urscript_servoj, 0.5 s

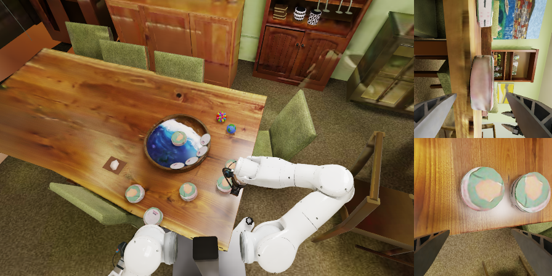R joints 38 -40 -48 -129 95 56 -5, 344 -145 129, 19 5 -98, 91 -39 15, 81. L joints -37 68 69 -69 -77 32 -81, 148 329 14, 91 -42 -3, 3 -1 100, 65. Camera -117 -8 1259, 56 1 -83, -1 -100 -2
servoj([0.6712, -0.6911, -0.8434, -2.2498, 1.6541, 0.9777, -0.0913]) # right
rq_move(0) # right
servoj([-0.6416, 1.1891, 1.2086, -1.2098, -1.3416, 0.5660, -1.4089]) # left
rq_move(51) # left

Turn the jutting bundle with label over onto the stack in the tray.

servoj([-0.6566, 1.1916, 1.2364, -1.2838, -1.3995, 0.5547, -1.3109]) # left
rq_move(109) # left
